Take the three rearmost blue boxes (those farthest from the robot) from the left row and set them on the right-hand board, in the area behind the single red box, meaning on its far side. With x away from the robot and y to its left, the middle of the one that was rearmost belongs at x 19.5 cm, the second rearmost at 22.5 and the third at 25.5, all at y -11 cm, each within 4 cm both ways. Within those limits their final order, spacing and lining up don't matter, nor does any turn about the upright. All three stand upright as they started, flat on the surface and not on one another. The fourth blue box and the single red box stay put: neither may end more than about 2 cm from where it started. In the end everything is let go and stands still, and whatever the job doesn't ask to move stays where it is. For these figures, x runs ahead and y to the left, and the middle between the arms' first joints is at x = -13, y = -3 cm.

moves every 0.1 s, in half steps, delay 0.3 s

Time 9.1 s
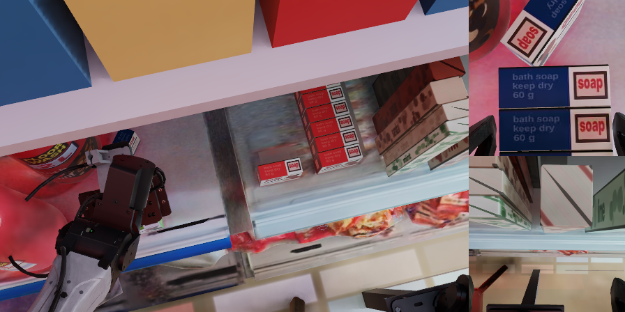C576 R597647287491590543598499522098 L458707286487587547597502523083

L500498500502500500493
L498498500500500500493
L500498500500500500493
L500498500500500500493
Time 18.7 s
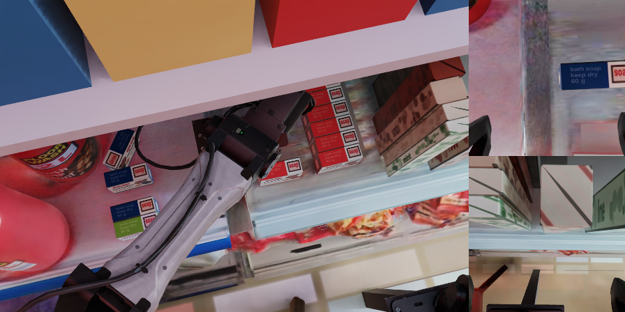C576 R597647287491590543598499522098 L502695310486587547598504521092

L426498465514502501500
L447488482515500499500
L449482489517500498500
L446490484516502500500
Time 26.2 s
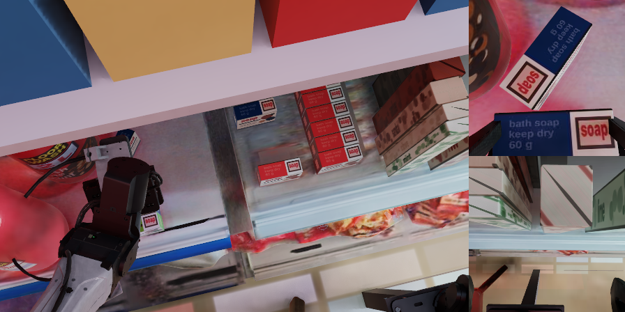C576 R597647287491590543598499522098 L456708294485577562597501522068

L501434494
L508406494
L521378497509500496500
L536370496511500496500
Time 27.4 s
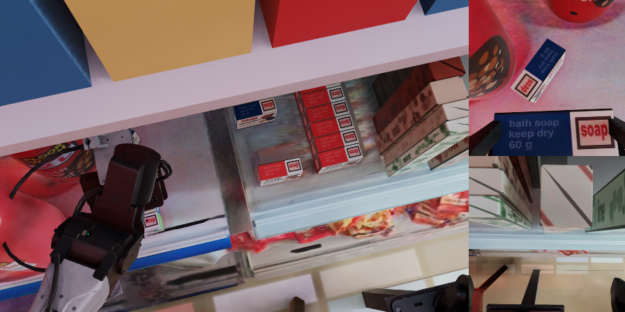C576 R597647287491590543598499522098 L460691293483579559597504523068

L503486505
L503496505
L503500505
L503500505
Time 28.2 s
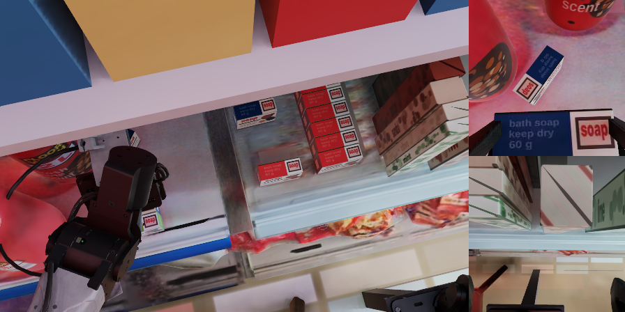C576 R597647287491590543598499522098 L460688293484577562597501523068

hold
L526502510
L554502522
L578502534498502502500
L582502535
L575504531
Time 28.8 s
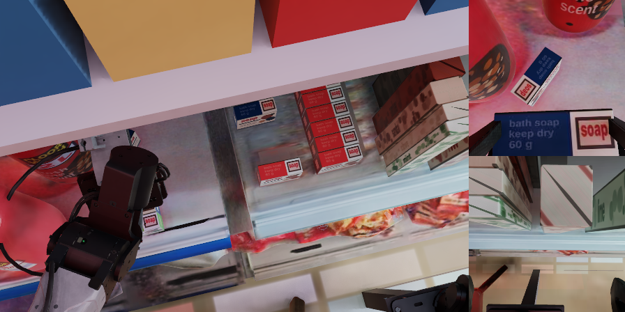C576 R597647287491590543598499522098 L460688293484576563597501524068

L570504528495496505500
L547506519495496505500
L547508519495496505500
L551510518494496507500
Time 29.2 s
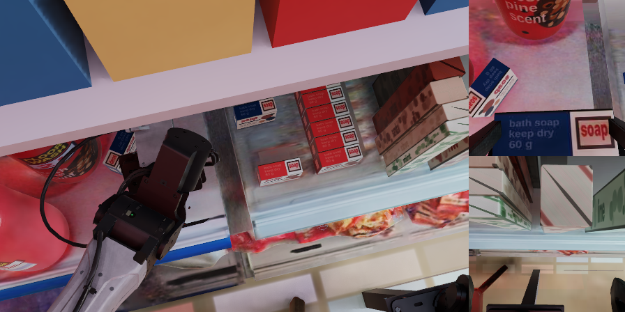C576 R597647287491590543598499522098 L475687300488576564598499520068

L568508525494496507500
L553512518494498507500
L548514515494496507500
L547516517494496509500
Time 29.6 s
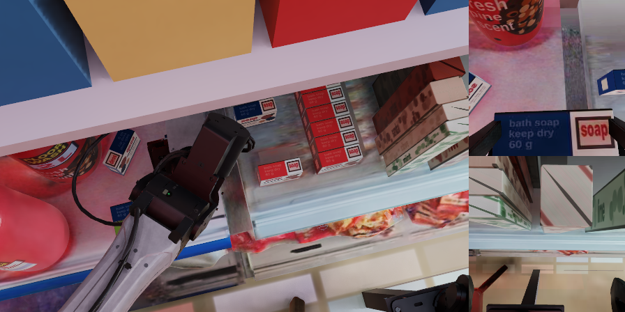C576 R597647287491590543598499522098 L488687305488576564598498520068

L562516526494496509500
L552520516494498509500
L547534510493498511500
L543546512493498511500
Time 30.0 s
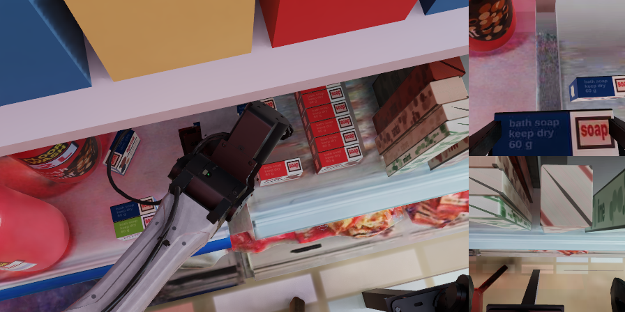C576 R597647287491590543598499522098 L499686310489576564598498520068

L554552522493498511500
L542546514494498509500
L523556505494498509500
L505560497493496511500
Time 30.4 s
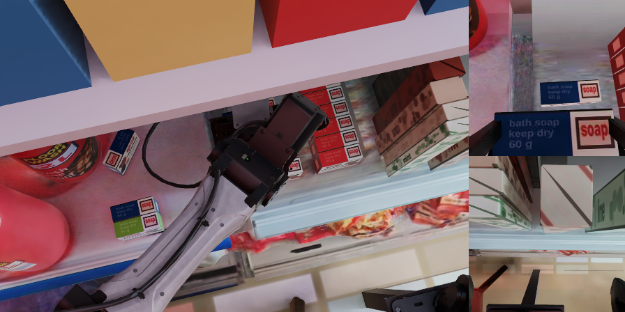C576 R597647287491590543598499522098 L508688314489576564598498519068

L500562500496496509500
L504566501496498509500
L504562499496498509500
L501552496496498509500
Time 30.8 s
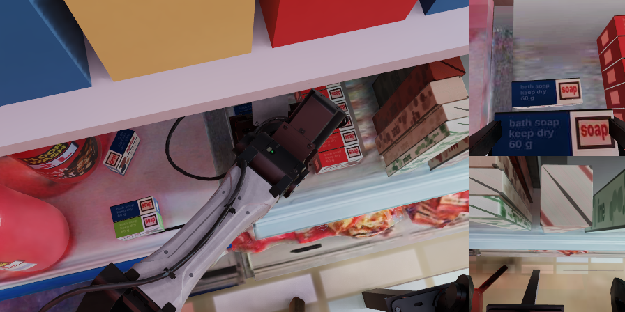C576 R597647287491590543598499522098 L515695316489577563598498519068

L495550493496498509500
L492548492496498509500
L490548492496498509500
L490550492495500511500
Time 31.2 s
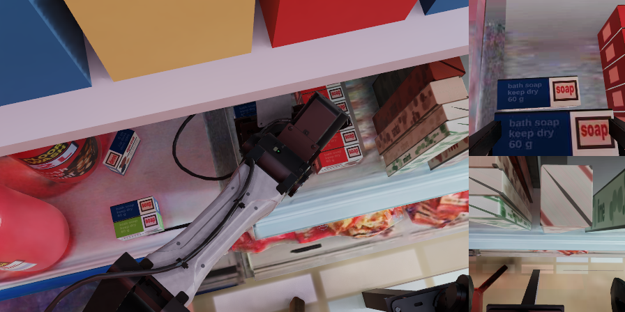C576 R597647287491590543598499522098 L517700317489577563598498520068

L490552492495500511500
L488554491493500511500
L488550489493500511500
L488542489493500511500
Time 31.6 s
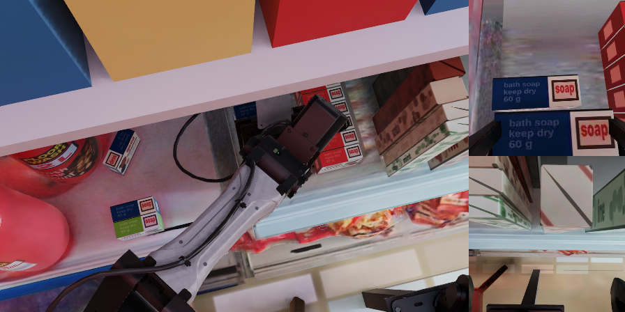C576 R597647287491590543598499522098 L517702317489576564598497520068

L488538489493500511500
L488536489493500511500
L488536489493500511500
L488536489493500511500
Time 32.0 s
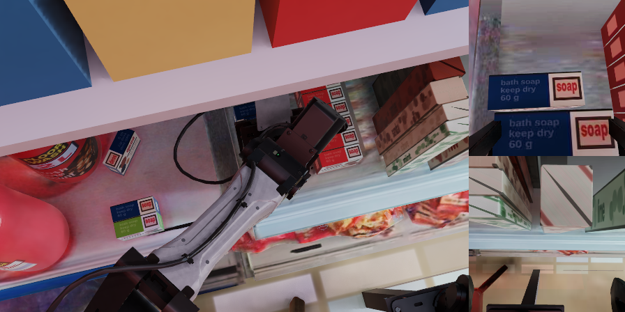C576 R597647287491590543598499522098 L517704317489576564598497520068

L488534489493500511500
L492522492496500509500
L495508495
L497498497
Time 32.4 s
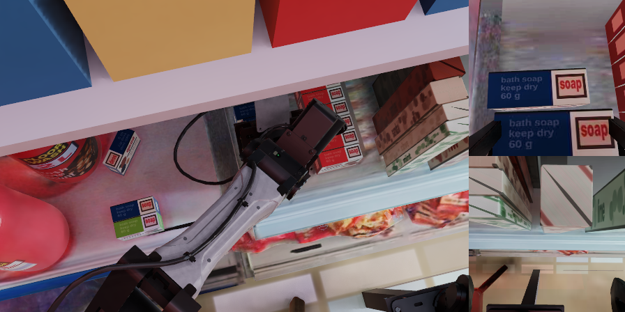C576 R597647287491590543598499522098 L516706317488577563598499520068

hold
hold
hold
hold
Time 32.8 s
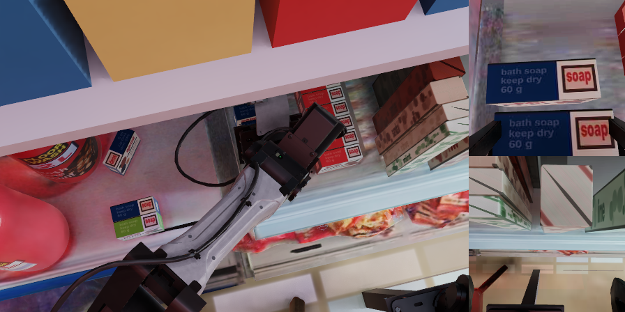C576 R597647287491590543598499522098 L516708316486577562598502520068

L498500500500500500525
L498498500500500500525
L500500500498500500515
hold
hold
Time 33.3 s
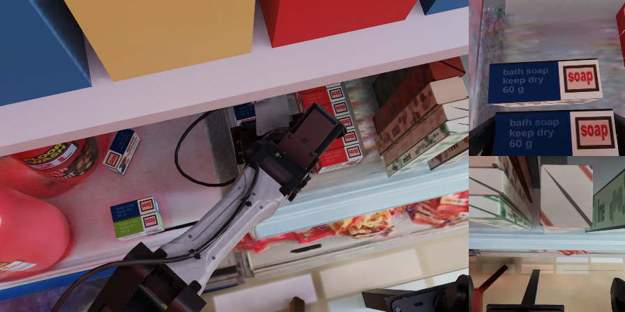C576 R597647287491590543598499522098 L516708316485577563598502521084

L504498501
L503462503
L503426503
L476404497503496497500
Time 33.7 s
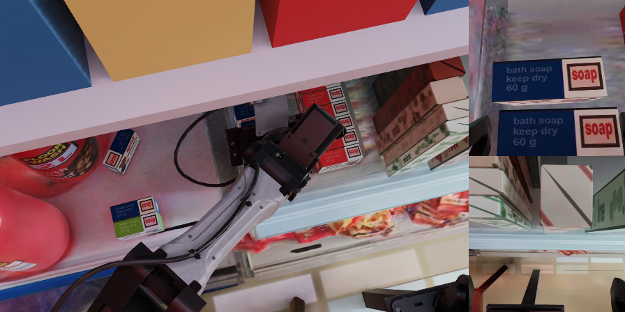C576 R597647287491590543598499522098 L515708316484577562598503521091

L446398486503490497500
L416424473504476499500
L397442473506460499500
L395470476508450502506
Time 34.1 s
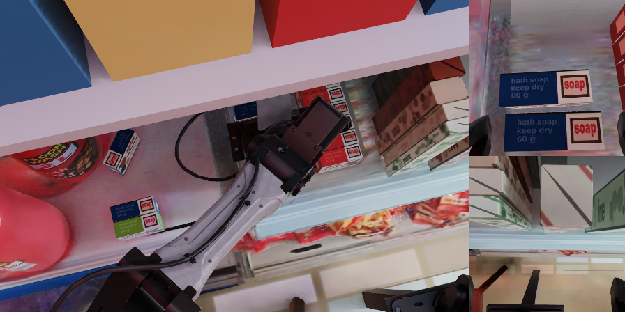C576 R597647287491590543598499522098 L515701316484577562598504521091

L397488477508444502506
L401492476510442502500
L403486476512440503500
L403482476514440503500
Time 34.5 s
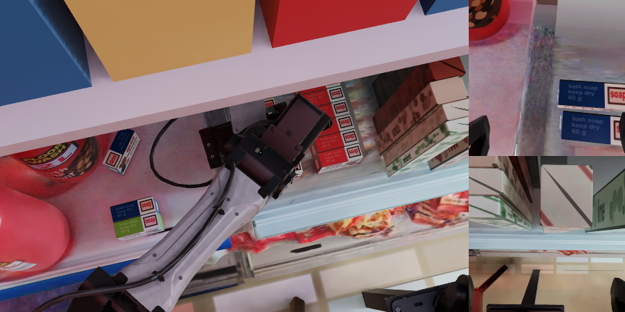C576 R597647287491590543598499522098 L503694313474576560593504535095

L403482474514440503500
L401486474513440505500
L401488474511440507500
L401490474510440508500
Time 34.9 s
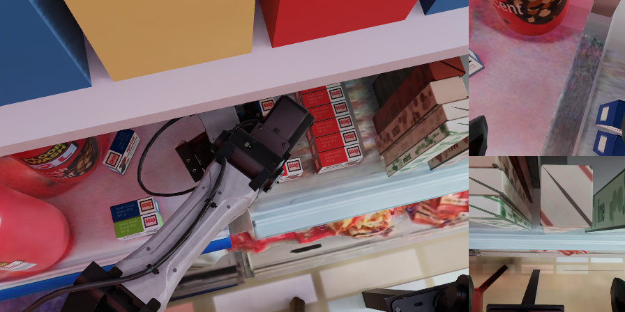C576 R597647287491590543598499522098 L492695311460574554583504556097

L407492475508444508500
L425498477506456508500
L433502477502466509500
L443500479501476506500
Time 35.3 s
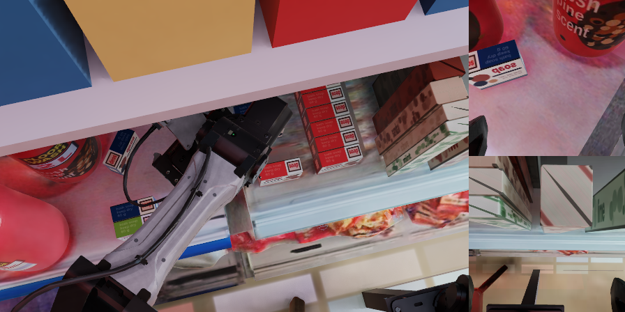C576 R597647287491590543598499522098 L478694308443570543562502578097

L449502480500480508500
L451504481498484508500
L457500482498488508500
L461498483499490506500
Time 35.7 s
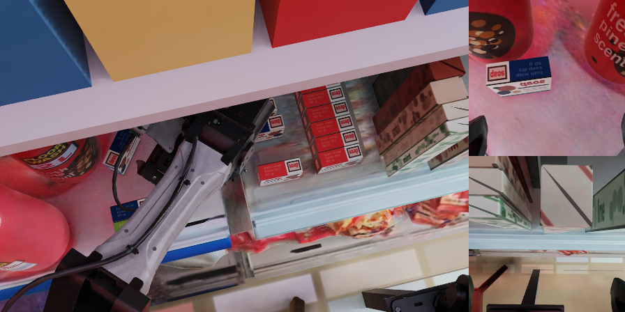C576 R597647287491590543598499522098 L470694306437569535549500587097

L463494483501490506500
L464490486501490504500
L466486486503490503500
L472482490503492503500
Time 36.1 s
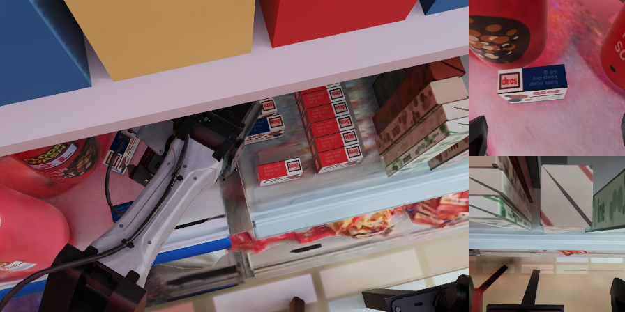C576 R597647287491590543598499522098 L465696305434568531545503589097

L476482488503492503500
L483478492506494501500
L484478490506494501500
L484478490505496503500
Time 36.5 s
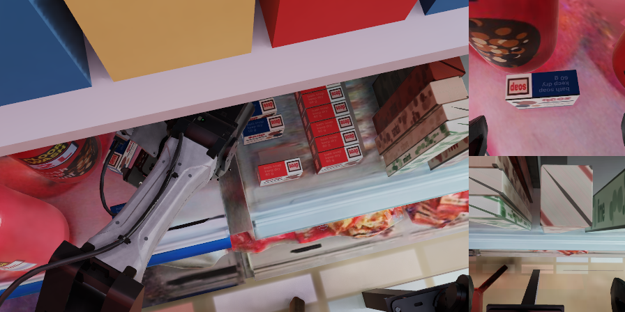C576 R597647287491590543598499522098 L463697304432568529543504590097

L484478490503496503500
L485480493
L489486495
L493496494
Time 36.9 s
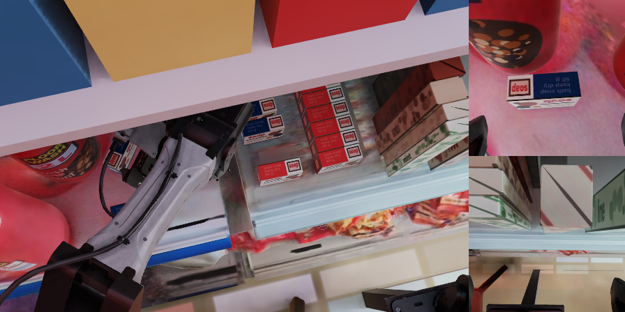C576 R597647287491590543598499522098 L462696303432567529542503591097

L499500496
hold
hold
hold
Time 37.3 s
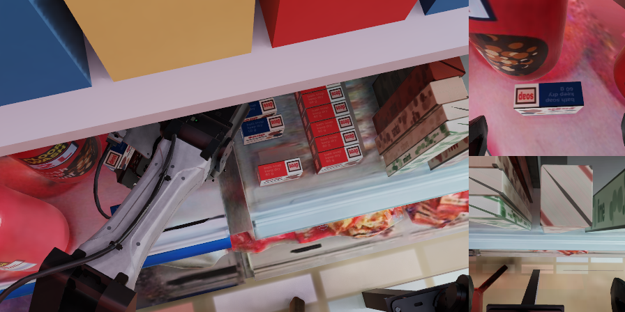C576 R597647287491590543598499522098 L460694303431566529541502591097

hold
L484516507
L469530511
L468528513
L473528521
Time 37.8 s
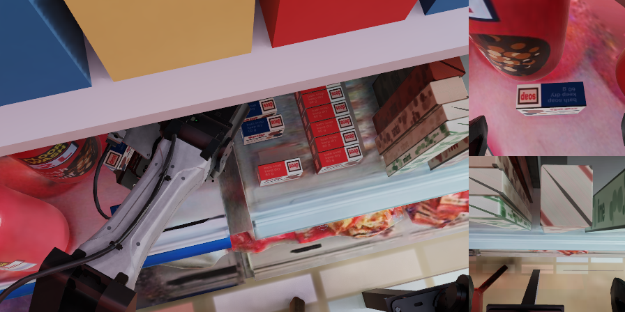C576 R597647287491590543598499522098 L460694303431566528540503591097

L485524523507502497500
L487526520505504497500
L487524520505504497500
L490520518505504497500
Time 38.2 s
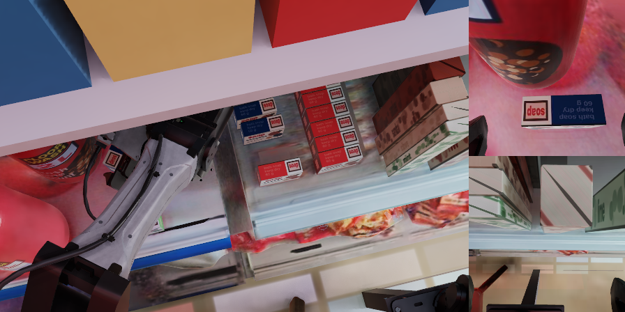C576 R597647287491590543598499522098 L455699302430566526539505592097

L494516517505504497500
L498514516505504497500
L500514516
L499516514
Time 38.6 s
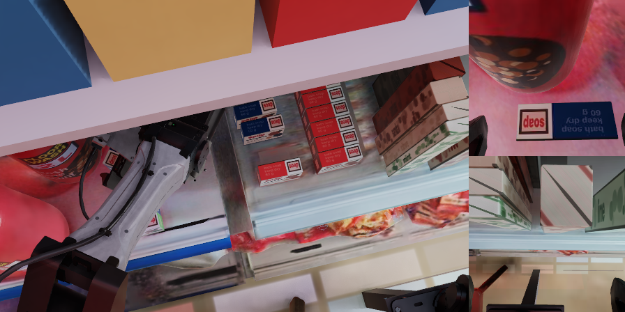C576 R597647287491590543598499522098 L452703303430566526539505592097

L497518512
L498516510
L500512510
L502508511
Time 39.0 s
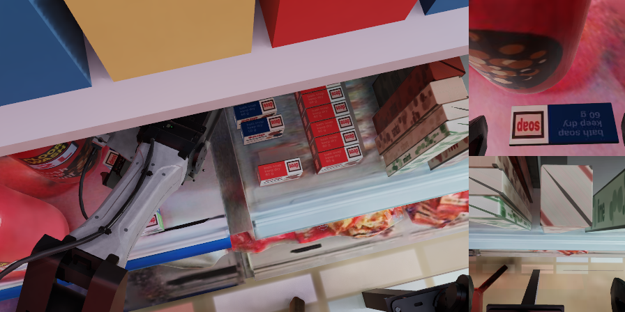C576 R597647287491590543598499522098 L452705304431566528540503592097

L500508508
L500508508
L500508508
L501508506
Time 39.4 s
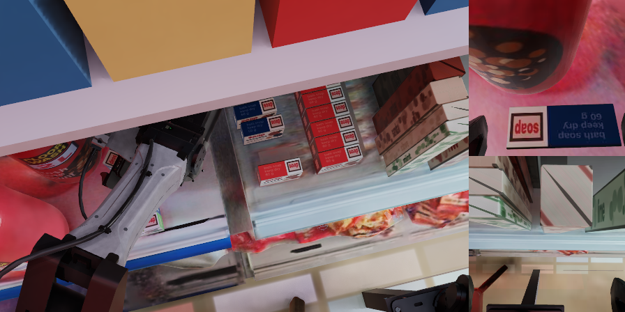C576 R597647287491590543598499522098 L452706304431566528540502592097

L499506504
L500506502
L500506500
L500506498
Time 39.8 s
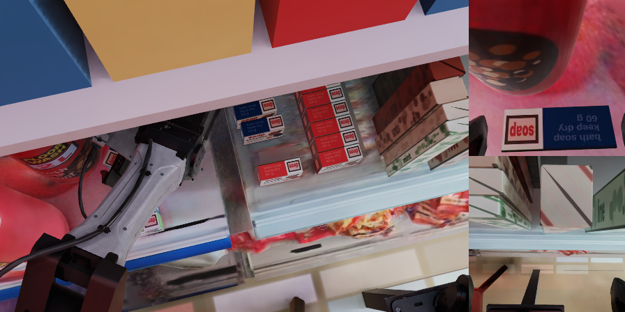C576 R597647287491590543598499522098 L452706305431566529540502591097

L500506498
L500506498
L500506498
L500506498
L500506498
L500506498
L500506498
L500504498
hold
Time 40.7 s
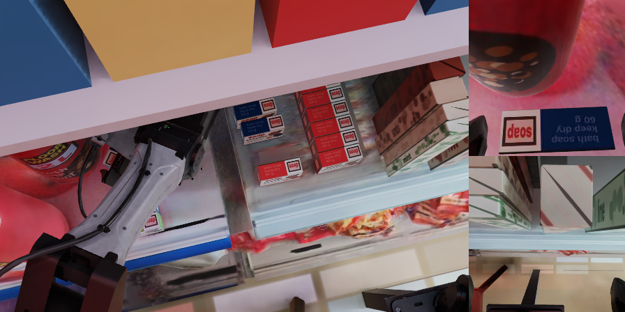C576 R597647287491590543598499522098 L451706306431566529541502591097

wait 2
L502504498
L502508498
L502508498500498500495
L504506501500500500495
L503502503502500500493
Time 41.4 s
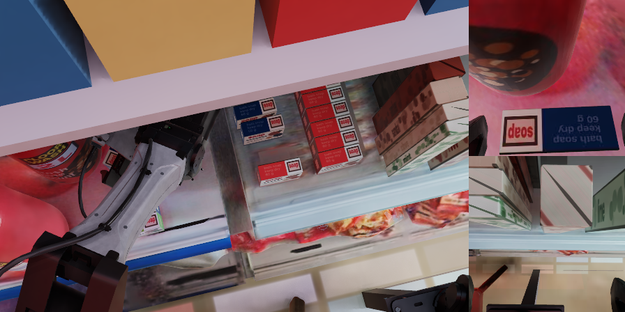C576 R597647287491590543598499522098 L451707305431566529541503591097

L503498503502500498493
L503496503502500498493
L503496503502500498493
L503496503502500498493
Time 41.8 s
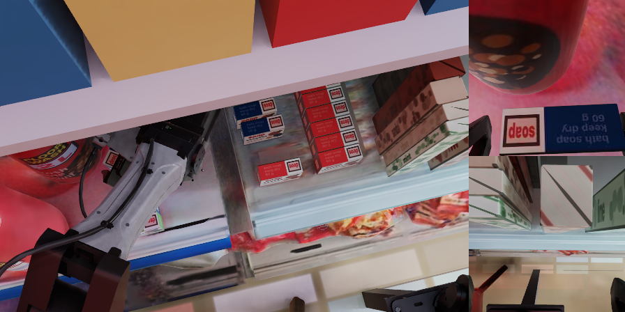C576 R597647287491590543598499522098 L451708305431566528541504591089

L503496503502500498493
L504496501502500498493
L502496500502500500493
L502496500502498500493
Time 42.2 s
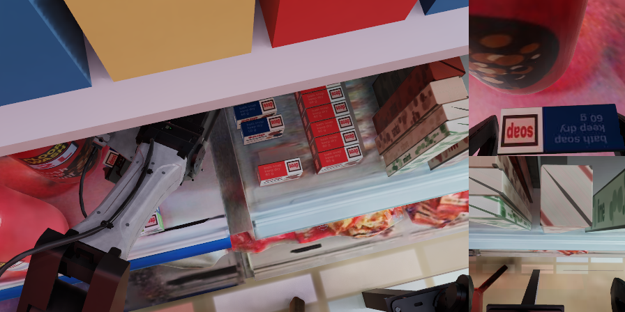C576 R597647287491590543598499522098 L451708305431566528541503591079

L500496500500498500493
L500496500500498500493
L500496500500500500493
L500496500500500500493
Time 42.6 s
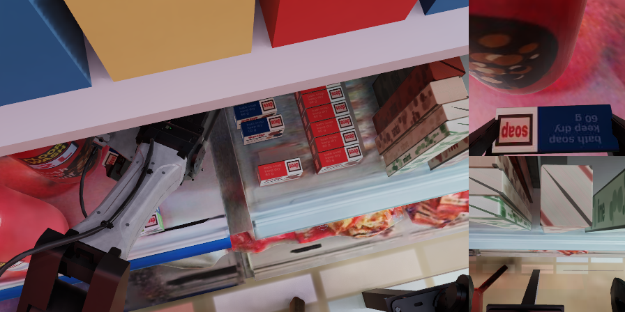C576 R597647287491590543598499522098 L451708305431566528540503591071

L500496502500500500495
L500498502500500500495
L502478500500500500506
L502460500
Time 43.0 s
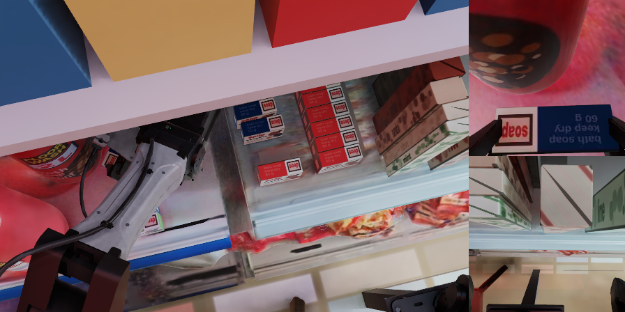C576 R597647287491590543598499522098 L451708305431567528540503592068

L504432499
L503412495
L516392491
L530378486
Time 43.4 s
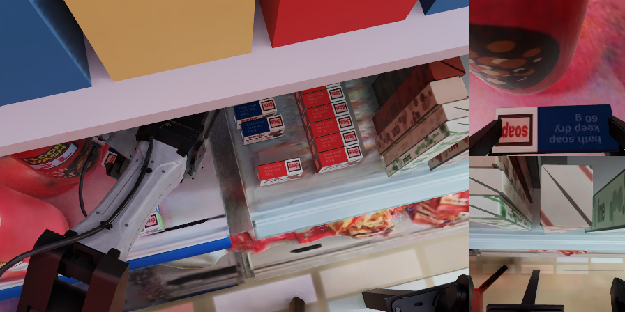C576 R597647287491590543598499522098 L451706305431567527540504592068

L526404485
L512440482
L495470478
L493480486
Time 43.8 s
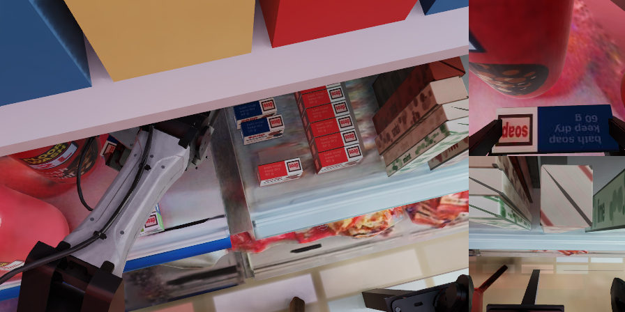C576 R597647287491590543598499522098 L454695306431567527539503592068

L495482493
L497482495
L497482497
L497484497
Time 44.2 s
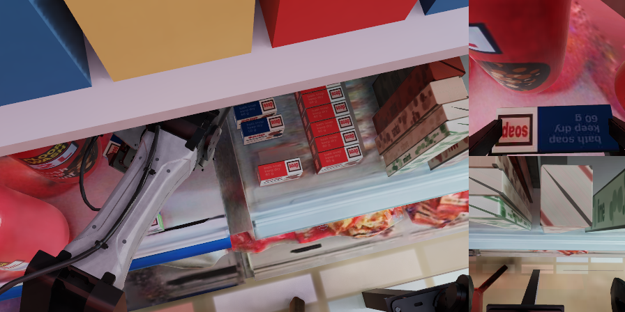C576 R597647287491590543598499522098 L456690305431567527540505592068

L498490498
hold
L498506500
L498506500
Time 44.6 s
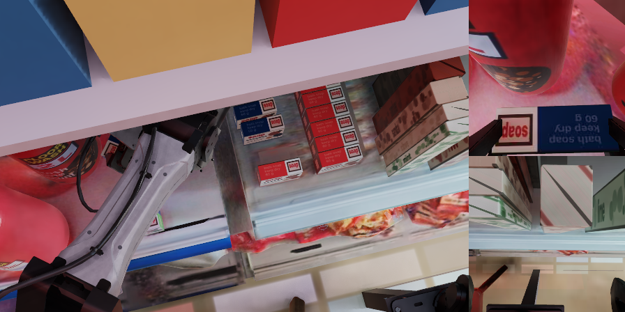C576 R597647287491590543598499522098 L456687304431567528540502592068

L498506500
L498506500
L498504500
hold
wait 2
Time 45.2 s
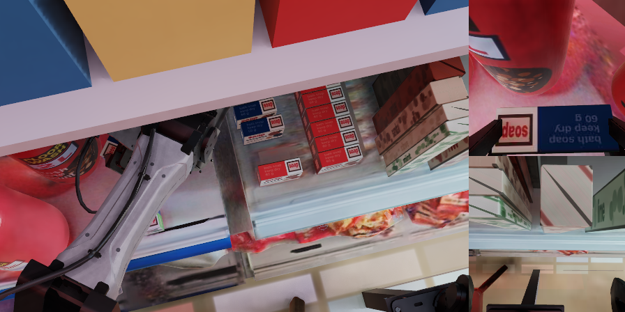C576 R597647287491590543598499522098 L456687304431567528540502592068

L530500496500512500500
L560498489500522500500
L575496486502528500500
L591486488504538499500
L592478492505542497500
L572476498505536497500
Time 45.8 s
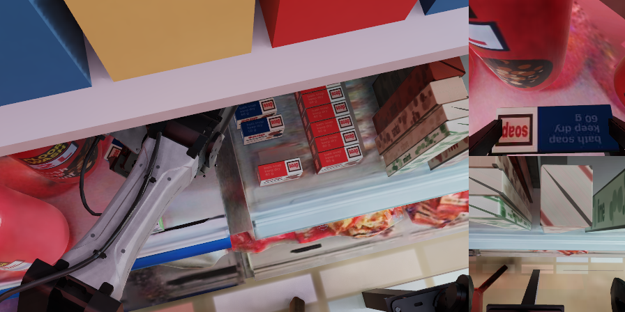C576 R597647287491590543598499522098 L458689303431567529542504591068

L576478501505538497500
L582484500504542499500
L569486501504536499500
L579484505505540497500
